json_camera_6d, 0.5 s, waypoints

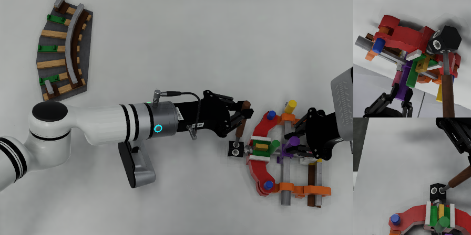R 209 45 723, -52 32 79, -2 -93 36, 19. L 117 -13 703, 91 -10 40, -34 -73 60, 13. Camera 790, 0 -35 -93
{"right": {"position": [0.209, 0.045, 0.723], "rotation": [-0.857, -0.171, -0.487, -0.019, -0.932, 0.362], "gripper": 0.019}, "left": {"position": [0.117, -0.013, 0.703], "rotation": [-0.228, 0.679, 0.698, -0.342, -0.727, 0.595], "gripper": 0.013}}

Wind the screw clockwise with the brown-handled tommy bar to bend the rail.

{"right": {"position": [0.208, 0.041, 0.723], "rotation": [-0.857, -0.171, -0.486, -0.015, -0.935, 0.355], "gripper": 0.000}, "left": {"position": [0.117, -0.006, 0.711], "rotation": [-0.224, 0.682, 0.697, -0.349, -0.723, 0.596], "gripper": 0.000}}
